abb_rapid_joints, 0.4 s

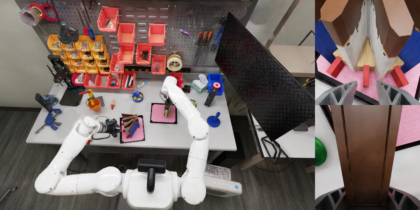R joints 22 -80 -19 -49 1 -37 78, 632 -93 157, 34 -9 -94, 28 96 1, 32. L joints 7 9 -9 -116 -53 40 -52, 381 267 84, 35 -49 -80, -81 -58 0, 21. Camera -113 -34 1198, 54 3 -84, 7 -100 1
T_ROB_R: MoveAbsJ [22.4,-80.1,-18.8,-48.8,1.3,-36.6,77.8], vmax, fine, tool0;
T_ROB_R: g_MoveTo 32.0;
T_ROB_L: MoveAbsJ [6.6,9.0,-9.2,-116.2,-53.2,40.0,-51.7], vmax, fine, tool0;
T_ROB_L: g_MoveTo 21.3;

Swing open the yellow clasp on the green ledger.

T_ROB_R: MoveAbsJ [22.0,-80.8,-24.2,-49.7,2.3,-35.4,73.6], vmax, fine, tool0;
T_ROB_R: g_MoveTo 0.0;
T_ROB_L: g_MoveTo 22.4;
